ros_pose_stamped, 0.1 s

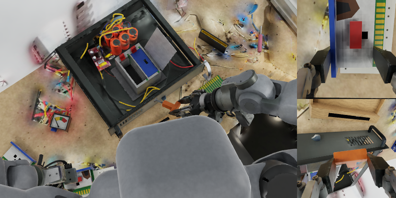R 286 -94 180, 21 60 -78, -70 65 31, 48. L 135 275 72, 2 -26 -96, -100 -4 -1, 55. Camera 4 45 1293, 28 -5 -96, -19 -98 0
right_pose: {position: {x: 0.2863, y: -0.0942, z: 0.1799}, orientation: {x: -0.331, y: 0.882, z: 0.257, w: 0.215}}
right_gripper: {position: 0.0477}
left_pose: {position: {x: 0.1350, y: 0.2752, z: 0.0723}, orientation: {x: 0.712, y: -0.689, z: 0.100, w: 0.088}}
left_gripper: {position: 0.0551}

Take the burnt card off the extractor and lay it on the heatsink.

right_pose: {position: {x: 0.2623, y: -0.0980, z: 0.1517}, orientation: {x: -0.388, y: 0.849, z: 0.260, w: 0.246}}
right_gripper: {position: 0.0023}
left_pose: {position: {x: 0.1226, y: 0.2740, z: 0.0522}, orientation: {x: 0.715, y: -0.687, z: 0.094, w: 0.090}}
left_gripper: {position: 0.0146}
